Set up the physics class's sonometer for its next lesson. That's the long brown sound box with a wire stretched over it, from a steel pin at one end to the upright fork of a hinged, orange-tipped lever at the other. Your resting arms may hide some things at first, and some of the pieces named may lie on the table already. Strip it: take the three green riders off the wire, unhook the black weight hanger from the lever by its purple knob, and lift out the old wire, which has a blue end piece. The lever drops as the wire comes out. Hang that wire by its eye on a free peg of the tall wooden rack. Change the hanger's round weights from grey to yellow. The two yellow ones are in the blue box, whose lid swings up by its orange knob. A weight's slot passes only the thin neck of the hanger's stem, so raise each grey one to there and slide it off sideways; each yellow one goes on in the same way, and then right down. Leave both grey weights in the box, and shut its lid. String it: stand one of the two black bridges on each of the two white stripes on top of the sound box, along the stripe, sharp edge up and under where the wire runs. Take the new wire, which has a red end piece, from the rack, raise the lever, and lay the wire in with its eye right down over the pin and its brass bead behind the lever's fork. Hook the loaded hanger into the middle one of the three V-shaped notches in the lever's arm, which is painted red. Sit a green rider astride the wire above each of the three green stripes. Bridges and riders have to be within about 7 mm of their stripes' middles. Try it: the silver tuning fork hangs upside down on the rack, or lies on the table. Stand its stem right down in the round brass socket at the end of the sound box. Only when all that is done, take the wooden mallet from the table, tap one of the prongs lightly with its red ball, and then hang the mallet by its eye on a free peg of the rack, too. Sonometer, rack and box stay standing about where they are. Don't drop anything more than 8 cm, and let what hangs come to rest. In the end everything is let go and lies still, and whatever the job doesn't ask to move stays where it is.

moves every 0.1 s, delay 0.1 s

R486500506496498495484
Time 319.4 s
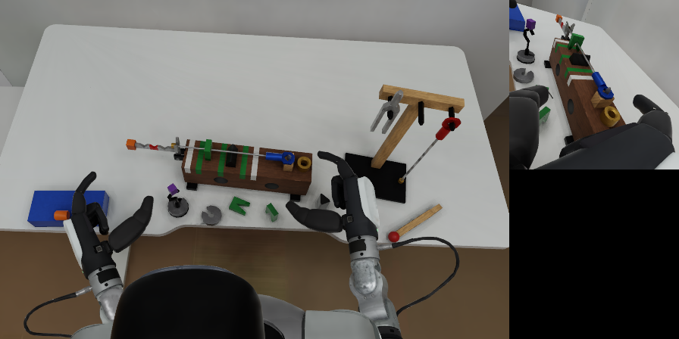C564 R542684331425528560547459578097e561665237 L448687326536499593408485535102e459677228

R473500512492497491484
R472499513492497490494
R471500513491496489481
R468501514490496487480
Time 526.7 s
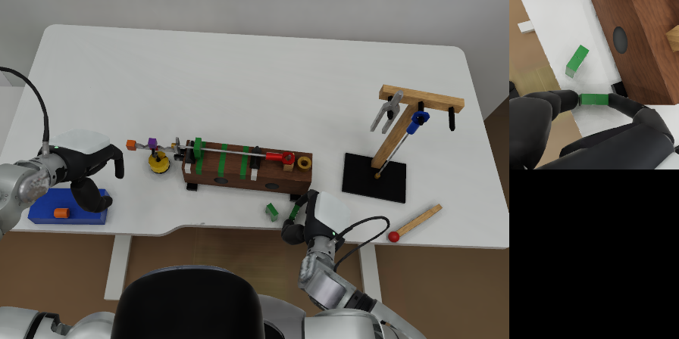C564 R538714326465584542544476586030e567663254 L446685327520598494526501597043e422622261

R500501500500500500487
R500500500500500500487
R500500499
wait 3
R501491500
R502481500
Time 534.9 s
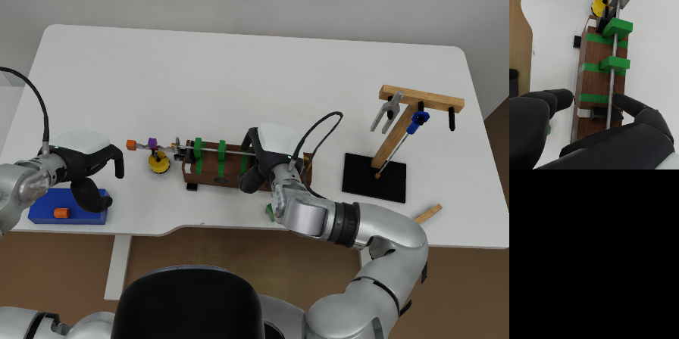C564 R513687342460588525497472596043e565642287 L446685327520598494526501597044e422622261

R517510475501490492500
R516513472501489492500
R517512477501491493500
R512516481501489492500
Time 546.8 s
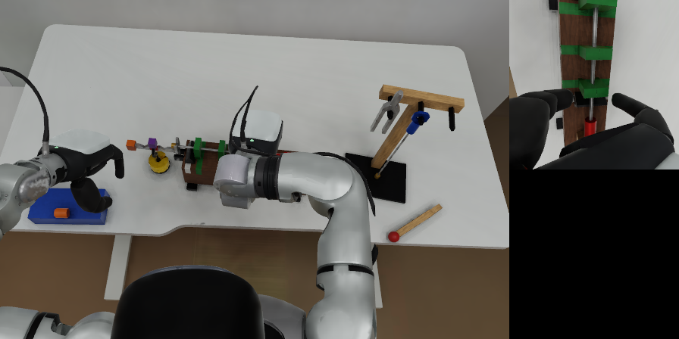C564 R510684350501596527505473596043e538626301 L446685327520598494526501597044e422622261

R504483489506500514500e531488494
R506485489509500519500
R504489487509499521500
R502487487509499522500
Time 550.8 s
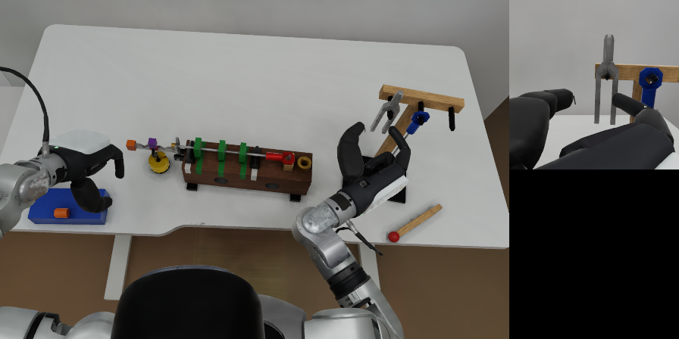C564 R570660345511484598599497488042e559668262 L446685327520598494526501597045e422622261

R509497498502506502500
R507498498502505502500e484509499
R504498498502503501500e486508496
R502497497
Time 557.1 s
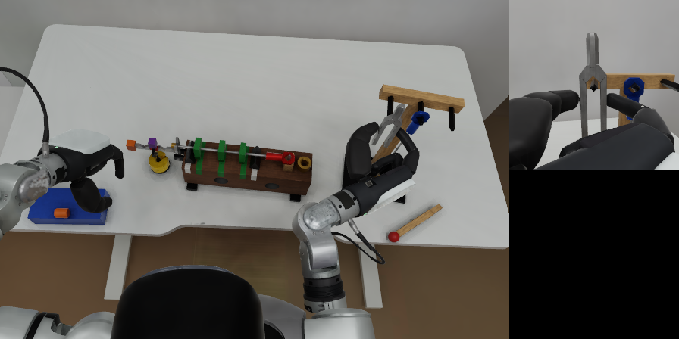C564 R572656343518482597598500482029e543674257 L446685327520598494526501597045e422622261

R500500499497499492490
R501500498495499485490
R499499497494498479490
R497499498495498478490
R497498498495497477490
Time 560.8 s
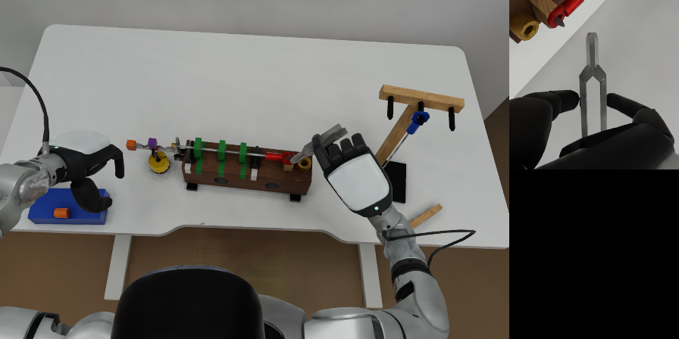C564 R544667343462520591431429487029e571656264 L446685327520598494526501597045e422622261

R504497508510501479490e500498505
R506496509510502479490
R506494509510502479490
R506495509510503479490
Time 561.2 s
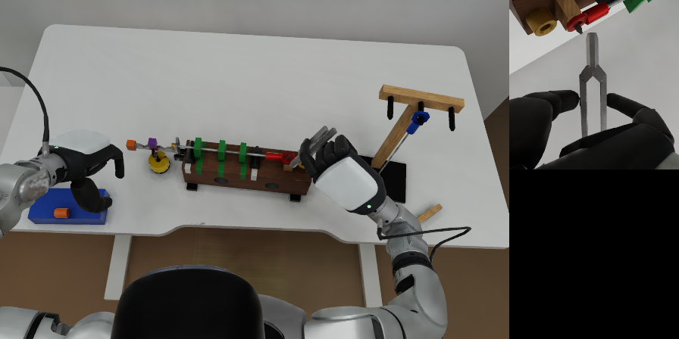C564 R541670343464522591417448479029e571655266 L446685327520598494526501597045e422622261

R504495509511503479490
R504495510511503479490
R505494511511503479490
R506494510511503480490
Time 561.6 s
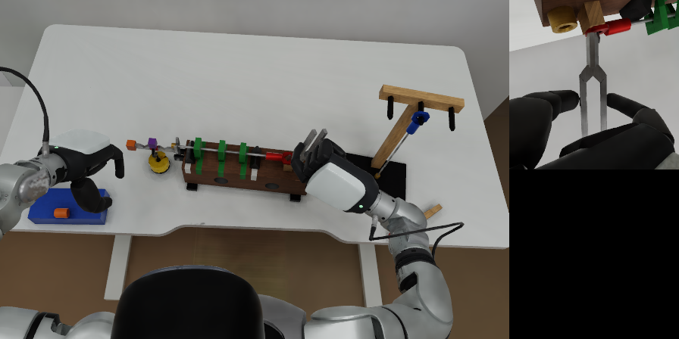C564 R539674344469523592406478473029e572653266 L446685327520598494526501597045e422622261

R506493510511504481490
R508491510509504487490e507486504
R509490509507504494490e504489506
R511493508504505501490
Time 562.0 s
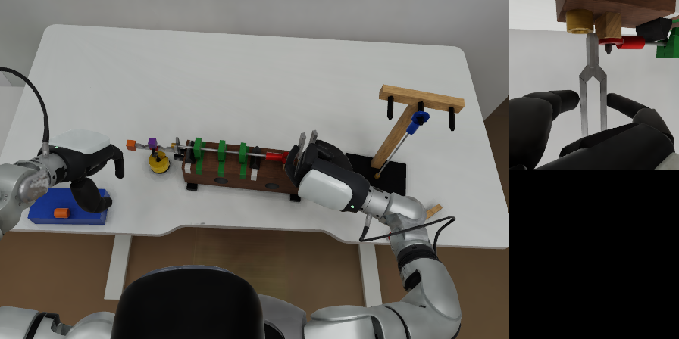C564 R537676344471522593405500470029e574651267 L446685327520598494526501597045e422622261

R513494509504506504490
R513493509503505503490
R513493508502505502490
R513493508502505502490
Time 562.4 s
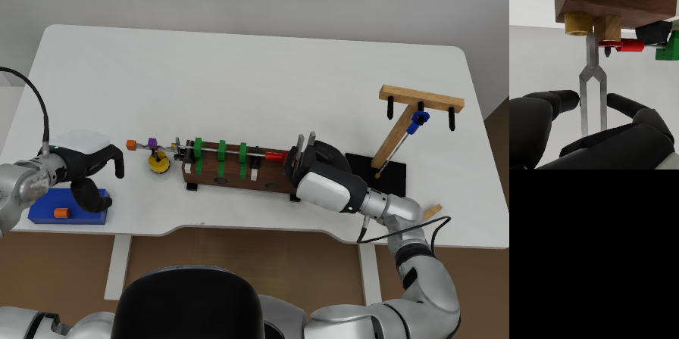C564 R537676345471519594404499471029e573651268 L446685327520598494526501597045e422622261

R513492508501505502490
R513493508501505502490e502495503
R513492507501505502490
R514492507501505503490
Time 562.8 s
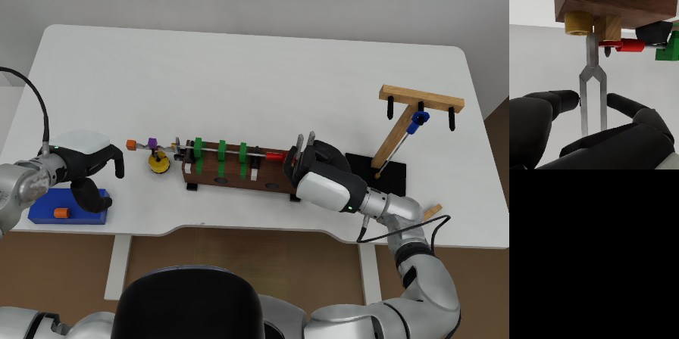C564 R537676345471519594404499471029e573650268 L446685327520598494526501597045e422622261

R511493506502505502490
R509493505502504501490
R504493503
R501494502
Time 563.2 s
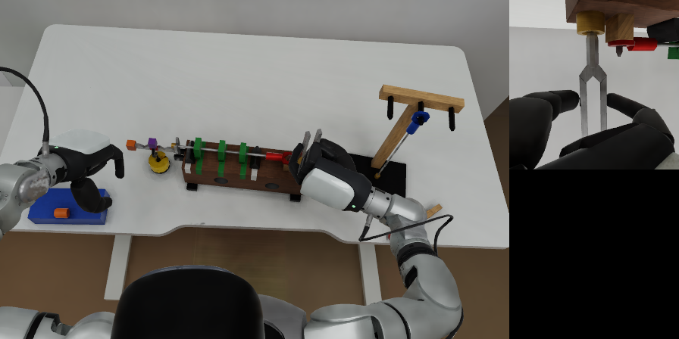C564 R540676346475519595403498475029e573650269 L446685327520598494526501597045e422622261

R500496501
R499497501
R499498501
hold
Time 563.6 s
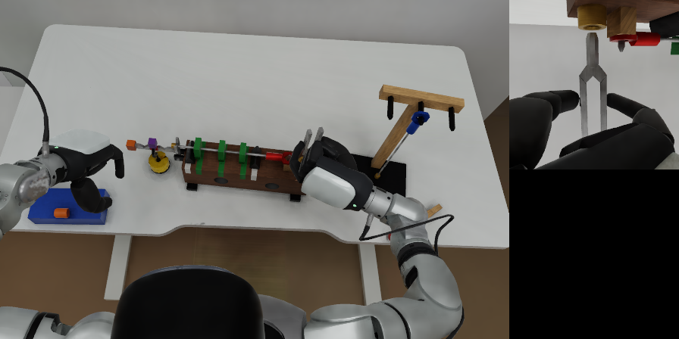C564 R541675347476518595403498476029e574650269 L446685327520598494526501597045e422622261

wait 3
R500502499
R500504500
R500505500
R500507500
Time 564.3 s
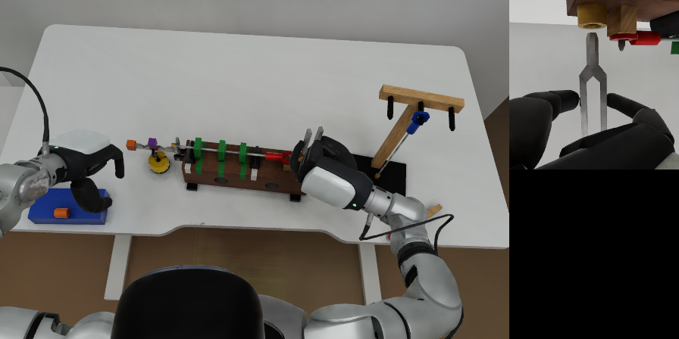C564 R541675347476518595403498476029e573650269 L446685327520598494526501597046e422622261

R499507499
R499507499
R499507499
R498507499
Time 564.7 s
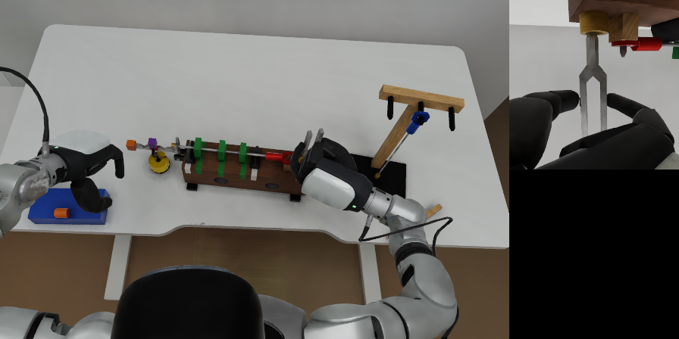C564 R541677347476517595403498476029e572651269 L446685327520598494526501597046e422622261

R498508499
R499510499e496502506
R499509500e497501506
R500510500
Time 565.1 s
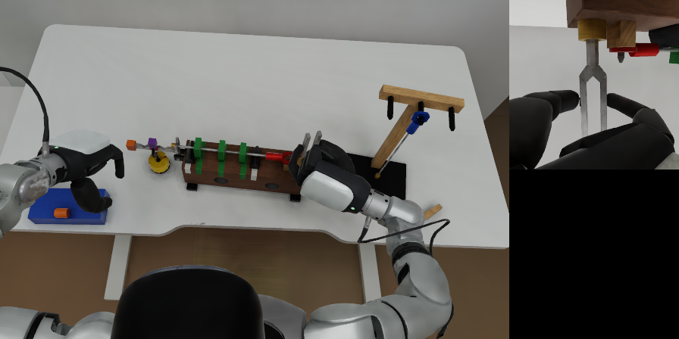C564 R540678347474516595403498474029e571652271 L446685327520598494526501597046e422622261

R500512499
R500510499
R500506499
R500504500
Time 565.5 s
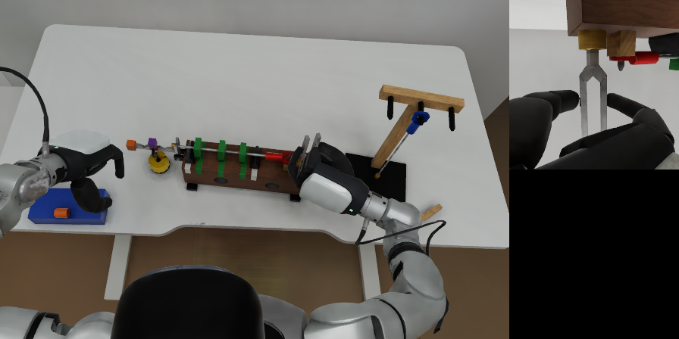C564 R541681347475517595403498475029e570653272 L446685327520598494526501597046e422622261

R500504500
R500504500
R500503500
R500503499
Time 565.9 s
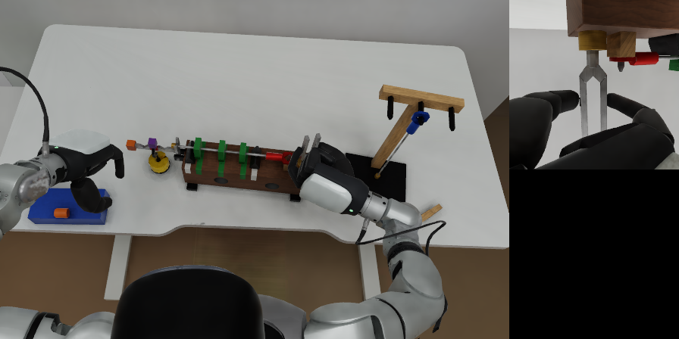C564 R541681347475517595403498475029e570654272 L446685327520598494526501597046e422622261

R499503499
R499503499
R499503499
R499503499
R499502499
R499502499
R499502499
R499502499500500500522
R499502499500500500522
R500502499499500500512
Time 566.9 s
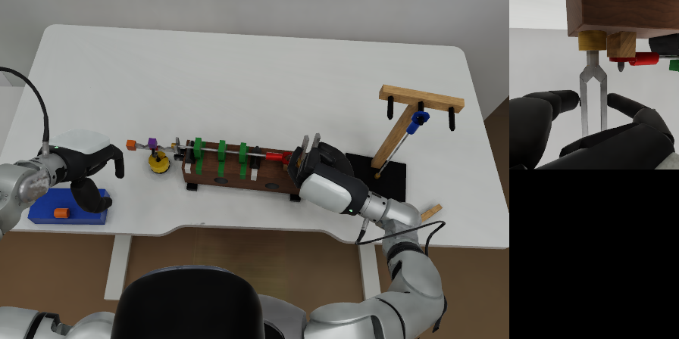C564 R540682347476517595403497476038e570654272 L446685327520598494526501597046e422622261

R501499500501500499505
hold
R501498500
hold
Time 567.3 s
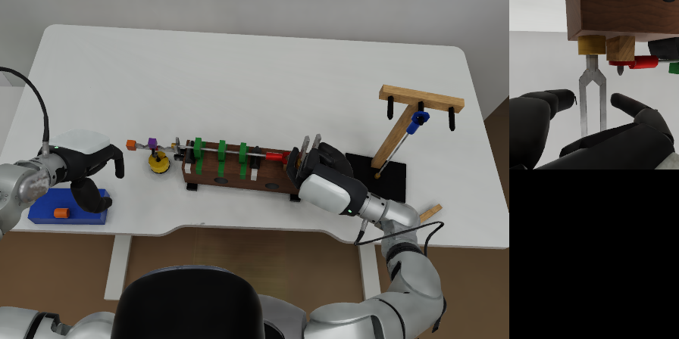C564 R540682347476517595403498476039e570654271 L446685327520598494526501597046e422622261

R502497494
R504495488
R506494483
R505494481
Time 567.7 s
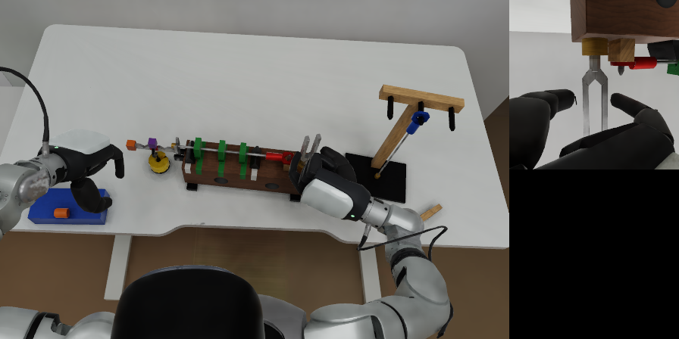C564 R542682344476518595403499476040e572653269 L446685327520598494526501597046e422622261

R514499483496506503496
R520503486491512506500
R524507489488516508500
R525510492487517508500
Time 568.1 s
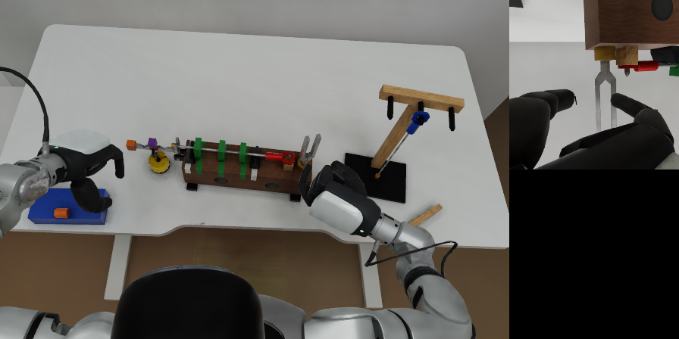C564 R549684336486527595401494487040e576649261 L446685327520598494526501597046e422622261

R528512492487518507500
R529512492486518507500
R530512492486518507500
R530513492486518507500
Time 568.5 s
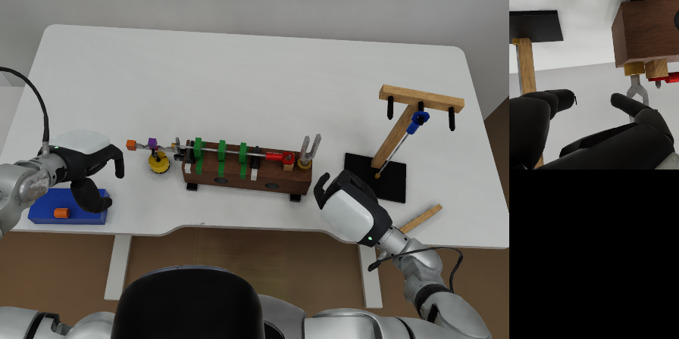C564 R559689333503543590401487510040e579644255 L446685327520598494526501597046e422622261

R529514491486518507500
R530514491486518506500
R531514491486518506500
R531516490485518506500
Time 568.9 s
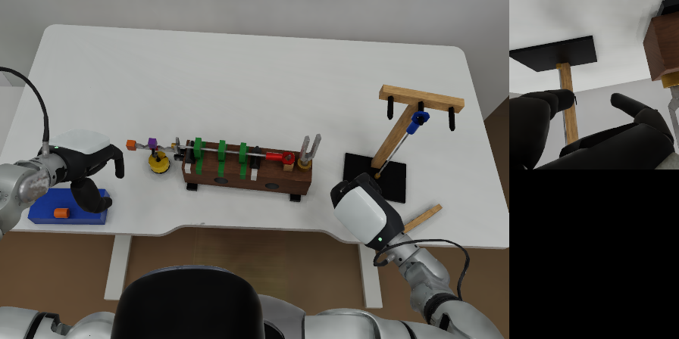C564 R569694330518558579407485533040e580640253 L446685327520598494526501597046e422622261

R531516490485518506500
R531516489485518506500
R531516489485518506500
R531516488485518506500
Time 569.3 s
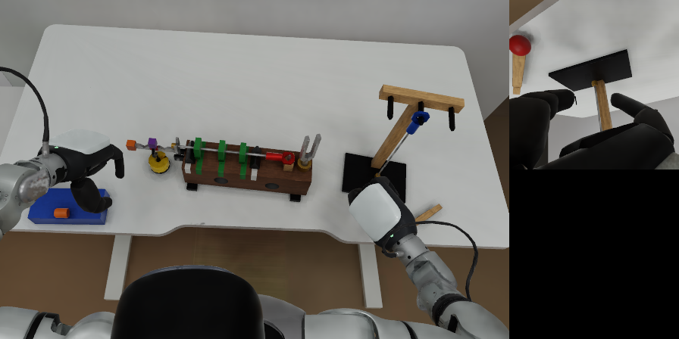C564 R580700327529573562417487554040e581636253 L446685327520598494526501597046e422622261

R532516488485518506500
R533515489486518505500
R532513491487517504500
R529511491488515504500
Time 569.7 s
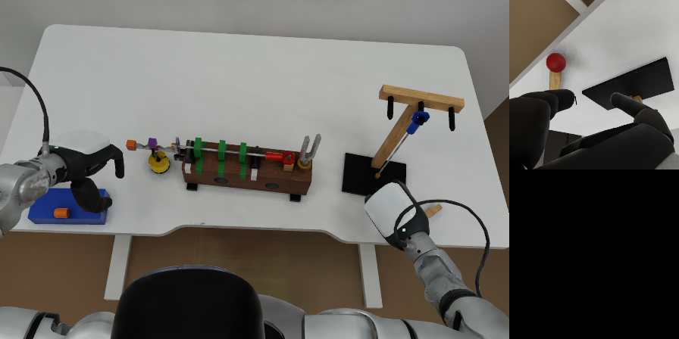C564 R589706323535584541430494572040e581635254 L446685327520598494526501597046e422622261

R525509492490512503500
R518505495494508501500
R516503496495507500500
R514504496495506501500
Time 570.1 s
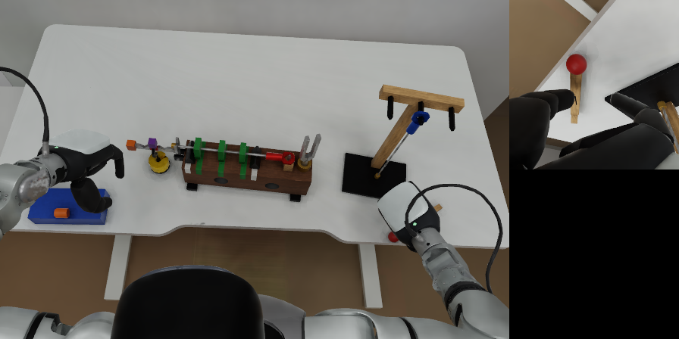C564 R595709322536588529439499579040e581635255 L446685327520598494526501597046e422622261

R513504496495506502500
R513504495496506501500
R512504495496506501500
R511504496496505501500
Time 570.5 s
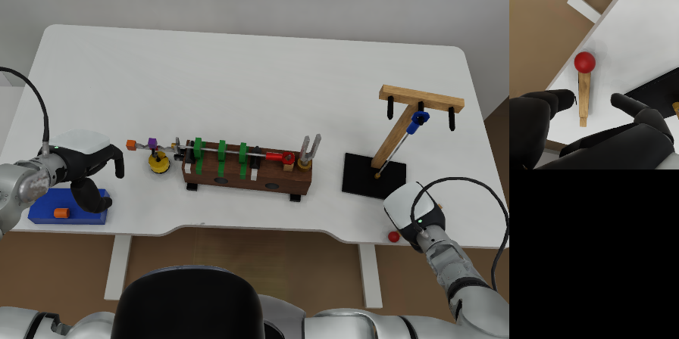C564 R598710321536591522443502582040e581635256 L446685327520598494526501597046e422622261

R512504497496505501500
R510503496497504500500
R508502497498503500500
R506500498
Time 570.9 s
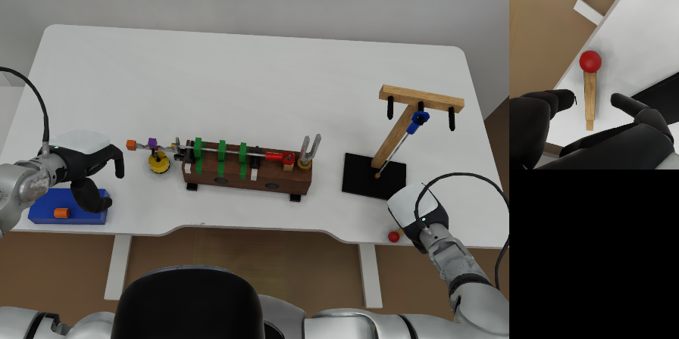C564 R600712320536592518446504584040e581636257 L446685327520598494526501597046e422622261

R505500498
R505499499
R504499499
R504499499
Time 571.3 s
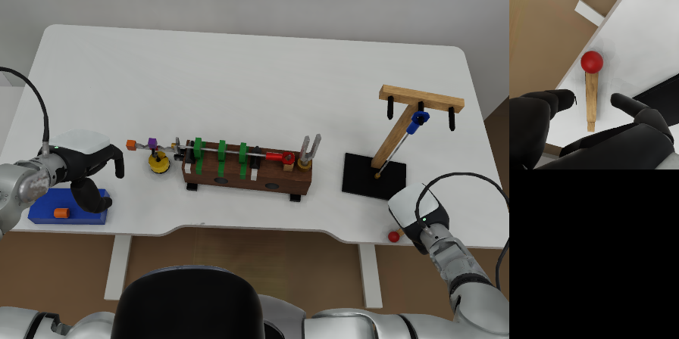C564 R600712320536592517447505584040e581636257 L446685327520598494526501597046e422622261

R503499500
R502499500
hold
hold
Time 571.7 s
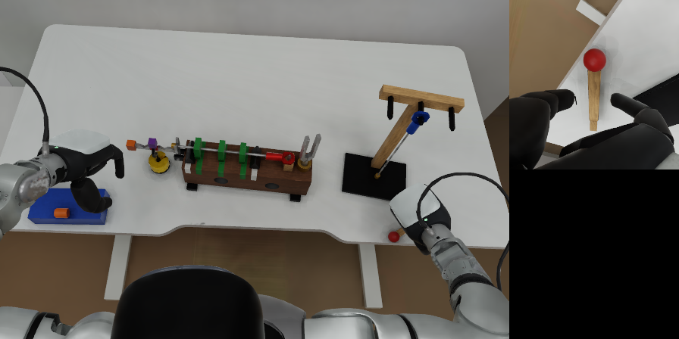C564 R601712320536592517447505585040e581636257 L446685327520598494526501597046e422622261

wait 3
R505504502
R507507503501501499500
R509507502
R504510499
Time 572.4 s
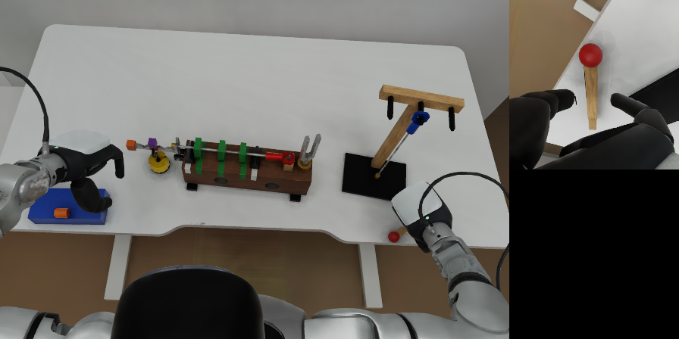C564 R603713321537591518449504586039e580638258 L446685327520598494526501597046e422622261

R503510500
R501511500
R502510499
R501510499499499500484
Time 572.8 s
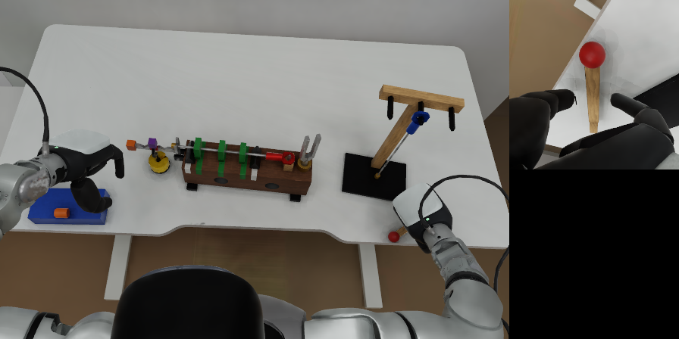C564 R604715322537591518449504586039e579641260 L446685327520598494526501597046e422622261

R501510499499499500484
R498508499499499500490
R498505498
R498503498
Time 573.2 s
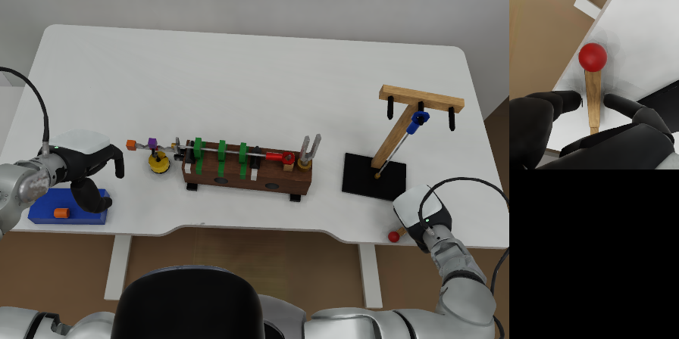C564 R605717322537591518449504586023e579643261 L446685327520598494526501597046e422622261

R498503498
R499503498
R499503498
R499503498499499500480
R498502500499499500480
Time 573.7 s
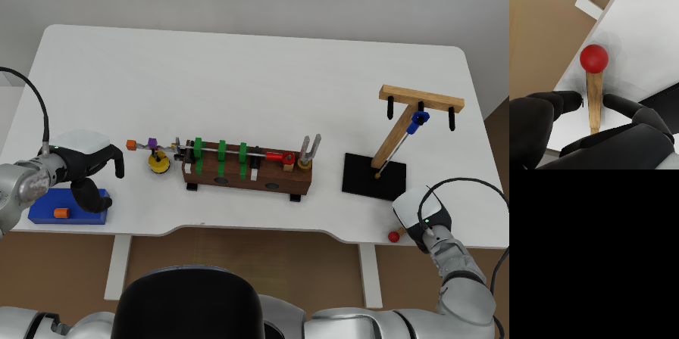C564 R605717322537591517449505586014e579643261 L446685327520598494526501597046e422622261

R498501500499499500491
R498501500500500501491
R498501500500500501491
R498501500
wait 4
R494494500499503500491
R489487501498506499491
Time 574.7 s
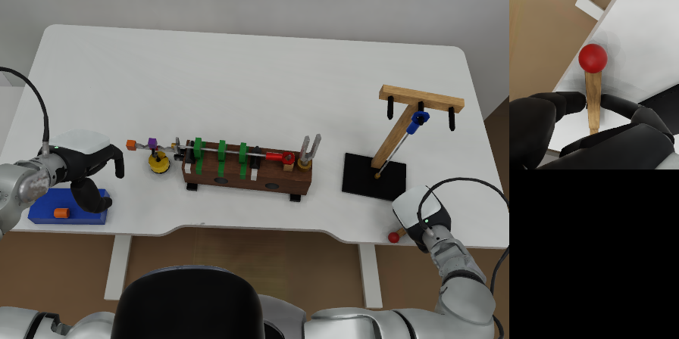C564 R604717321538591517449506586014e579641260 L446685327520598494526501597046e422622261

R480483503496512498491
R476479510496518497491
R472486506494522497491
R472487509495521497491
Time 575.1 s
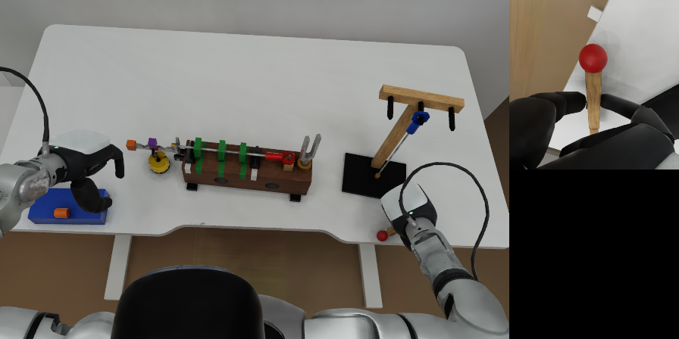C564 R595714321541591501464515592014e580638258 L446685327520598494526501597046e422622261

R485491504497516497491
R487495504498512497491
R489498502498510496491
R487499504498509496491
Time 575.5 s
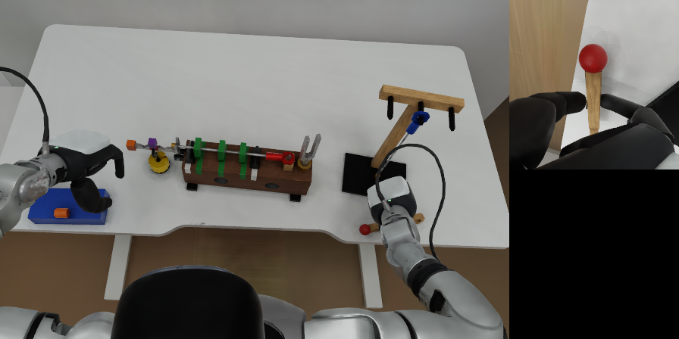C564 R587715320540591488482521596014e579641261 L446685327520598494526501597046e422622261

R492497504499507496491
R495497504500506497491
R498496505501504497491
R498497506501503497491
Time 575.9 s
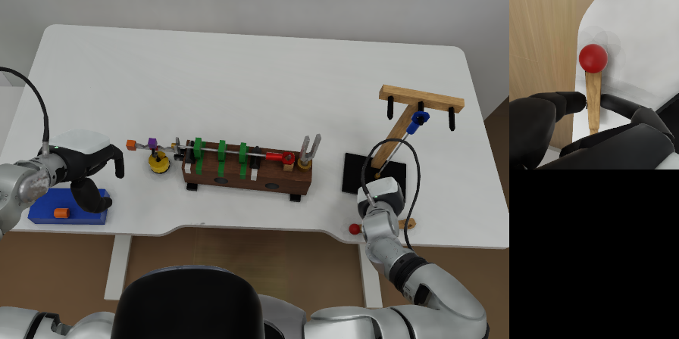C564 R584716320540590480490525596014e577645264 L446685327520598494526501597046e422622261

R499498507501503497491
R500500506501504496491
R501500506501505496491
R500499504501503497491
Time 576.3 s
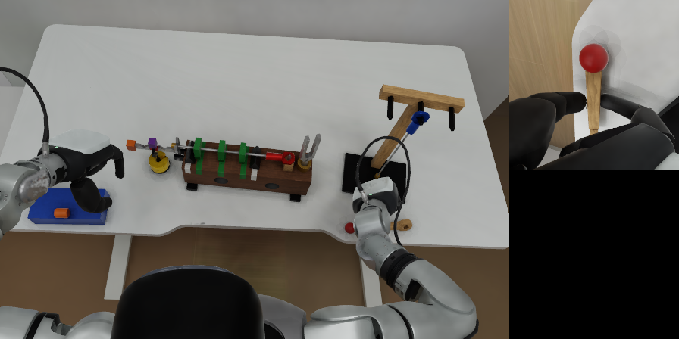C564 R583717320540589477496527596014e576647266 L446685327520598494526501597046e422622261

R503497503
R501497503
R501497503
R501498502
R501497503
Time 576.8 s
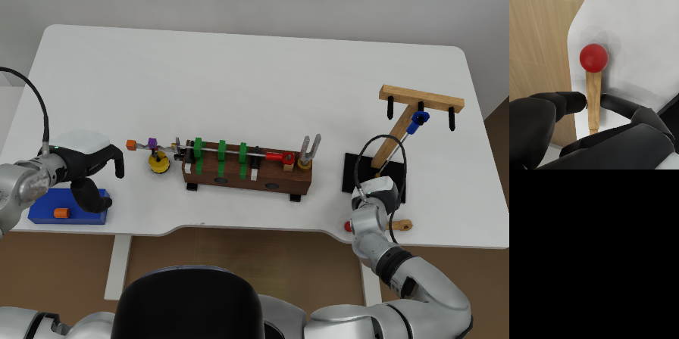C564 R583717321540588477497527596014e575648267 L446685327520598494526501597046e422622261

R501497503
R501498502
R501498502
R501498502
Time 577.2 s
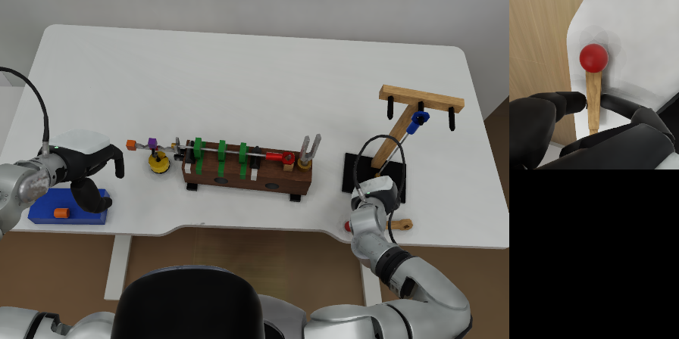C564 R583717321542588477497526596014e575648267 L446685327520598494526501597046e422622261

hold
hold
R501499501500500500514
R501499501500500500511
R501499501500500500507
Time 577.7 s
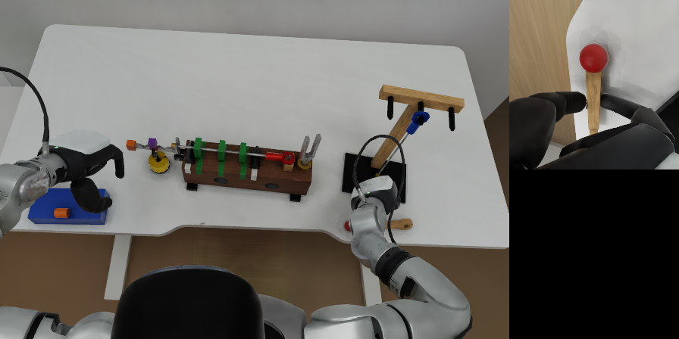C564 R583717321542588477497526596014e575648267 L446685327520598494526501597046e422622261

hold
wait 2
R500498503504500500512
R498497506508500500512
R498496511510501502515
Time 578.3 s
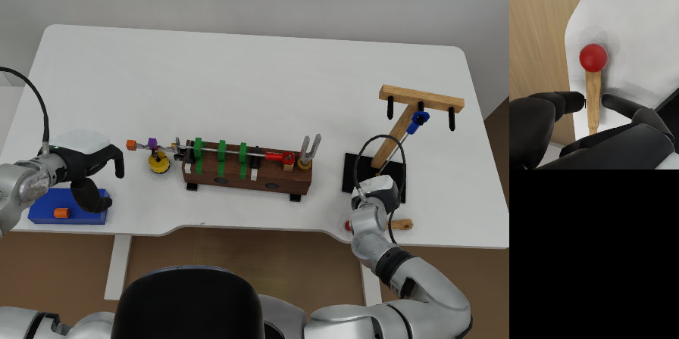C564 R583717322541589480497523597023e575648266 L446685327520598494526501597046e422622261

R499496513508501503512
R497498511505500504508
R497502506501501506500
R496502506500501507500
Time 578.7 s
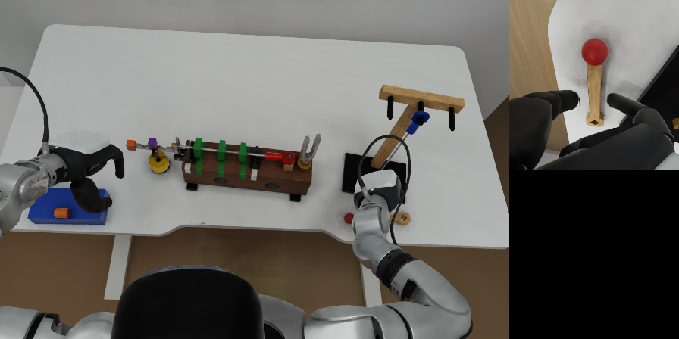C564 R583715326538591487497515599031e575648266 L446685327520598494526501597046e422622261

R497501506500501506500
R497497502498501508500
R498494497496501510500
R497495497496501509500
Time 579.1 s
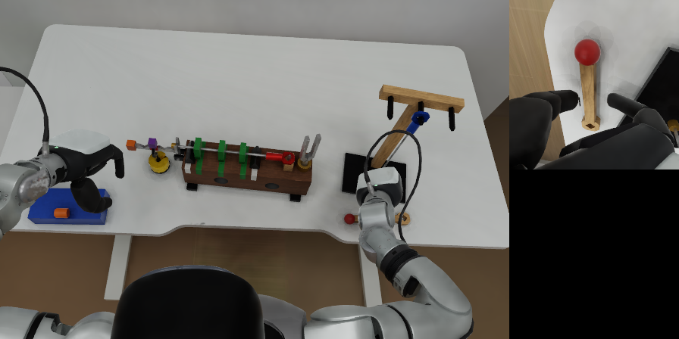C564 R583715327532594485497517599031e576648266 L446685327520598494526501597046e422622261

R498498498498501505500
R497501498
hold
hold
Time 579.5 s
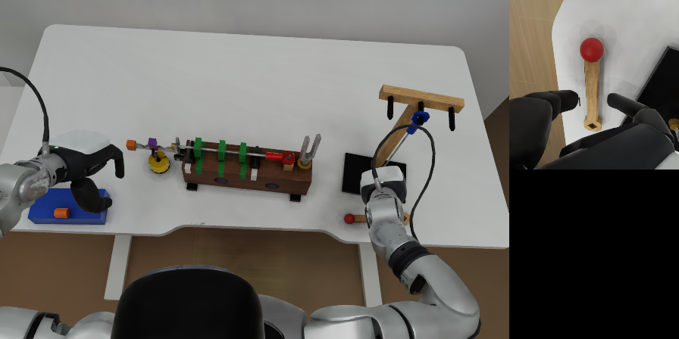C564 R583714326527595483497519598031e577645266 L446685327520598494526501597046e422622261

hold
R500501499501501505500
R501503499502501508500
R502503499503501511500
R501503499503501512500
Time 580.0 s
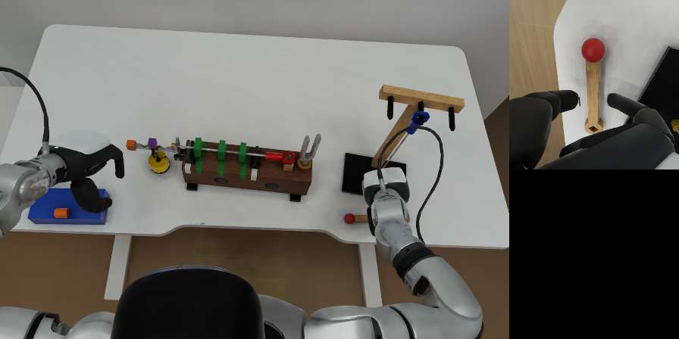C564 R583714326520597484496517598031e577645264 L446685327520598494526501597046e422622261

R501503499504502513496
R501503499504502513500
R501503499503502512500
R501503499503502512500
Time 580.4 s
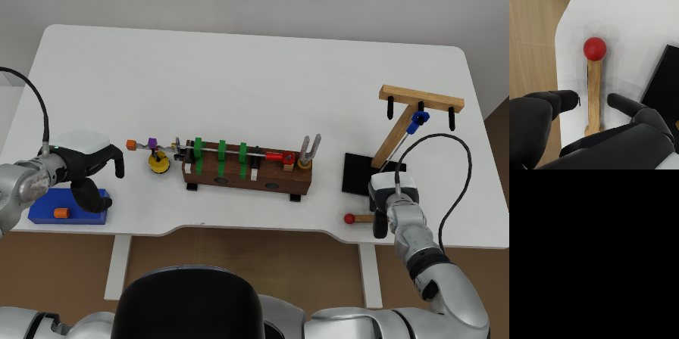C564 R583716325506599487496513599031e578644262 L446685327520598494526501597046e422622261

R501504499503502511500
R500505499503502509500
R500507499502501506493
R497509499501501504493
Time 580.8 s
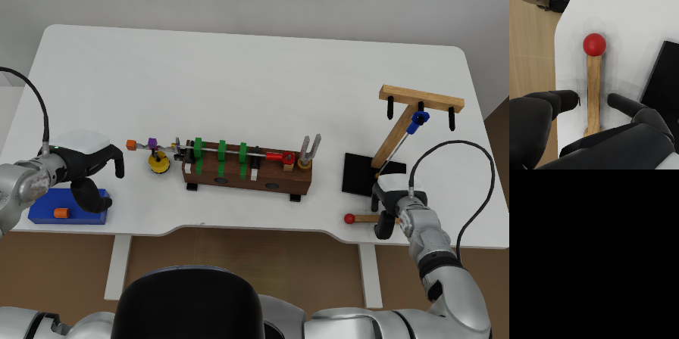C564 R584717325497599490496510599030e578644262 L446685327520598494526501597046e422622261

R498509498
R498506499
R498504499
R497503499
